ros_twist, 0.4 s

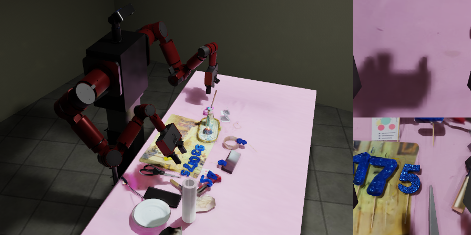R 418 -235 111, 56 0 -83, 2 -100 1, 73. L 377 433 113, -1 -1 -100, 1 -100 1, 78. Camera 870 -1535 1276, -28 78 -56, 94 34 0

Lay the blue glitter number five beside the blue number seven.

finished: true
